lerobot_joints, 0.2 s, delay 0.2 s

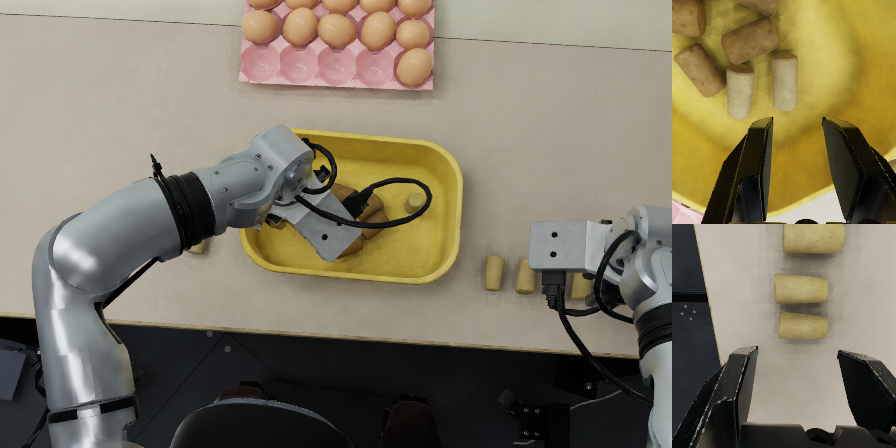R joints -80 -78 90 16 21 6 67, 275 -286 65, -5 0 -100, 100 -1 -5, 48. L joints -102 39 -101 13 -18 18 -71, 308 55 65, 0 1 -100, -79 61 1, 28. Camera 85 -27 904, 25 3 -97, 13 -99 0
{"right_j1.pos": -79.8, "right_j2.pos": -78.3, "right_j3.pos": 90.4, "right_j4.pos": 16.1, "right_j5.pos": 21.2, "right_j6.pos": 6.3, "right_j7.pos": 66.7, "right_grip.pos": 58, "left_j1.pos": -102.4, "left_j2.pos": 38.7, "left_j3.pos": -100.7, "left_j4.pos": 12.5, "left_j5.pos": -18.2, "left_j6.pos": 17.5, "left_j7.pos": -70.8, "left_grip.pos": 34}

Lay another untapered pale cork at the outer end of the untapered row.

{"right_j1.pos": -82.5, "right_j2.pos": -80.2, "right_j3.pos": 89.7, "right_j4.pos": 14.9, "right_j5.pos": 20.7, "right_j6.pos": 6.7, "right_j7.pos": 69.8, "right_grip.pos": 58, "left_j1.pos": -102.8, "left_j2.pos": 38.7, "left_j3.pos": -100.5, "left_j4.pos": 12.8, "left_j5.pos": -18.0, "left_j6.pos": 17.5, "left_j7.pos": -70.7, "left_grip.pos": 35}
